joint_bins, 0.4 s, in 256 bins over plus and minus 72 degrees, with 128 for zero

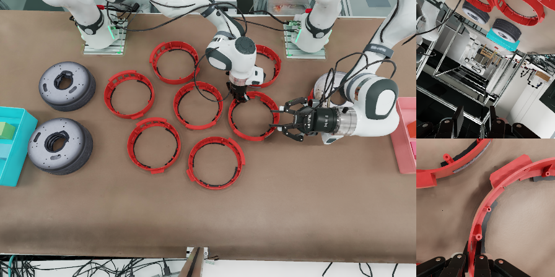R joints 66 54 -4 -74 2 131 -67, 340 151 35, 4 2 -100, 76 65 5, 9. L joints 33 25 -40 -114 -82 103 -77, 576 222 367, -2 -100 1, 87 -2 -50, 38. Camera 881 24 1056, -33 0 -95, -1 100 0

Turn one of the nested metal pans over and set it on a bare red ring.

128 126 128 127 128 127 128 106 128 128 128 128 128 128 128 110
